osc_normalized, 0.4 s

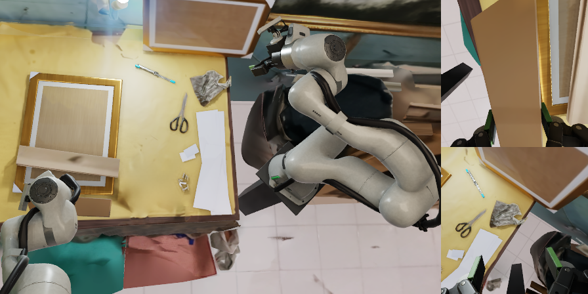R 347 -532 380, 46 0 -89, -1 -100 -1, 88. L 441 223 136, 0 0 -100, 69 -73 0, 62. Camera 140 137 1513, 7 -30 -95, -69 -70 17

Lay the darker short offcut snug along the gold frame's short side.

[0.000, 0.000, 0.000, 0.000, 0.000, 0.000, -1.00, 0.025, 0.064, 0.003, -0.003, 0.000, 0.044, 0.49]
